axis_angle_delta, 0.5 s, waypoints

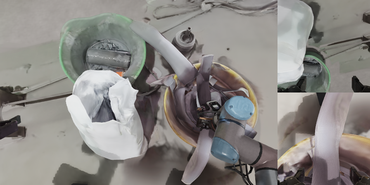R 390 -365 310, -20 -9 -98, 24 96 -14, 87. L 376 371 615, 46 3 -89, -2 100 3, 88. Camera 355 -53 1120, 24 4 -97, 7 -100 -3

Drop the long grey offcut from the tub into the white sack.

right position: -1.3 -0.6 -7.4; rotation: -0.05 0.71 0.71 0.7
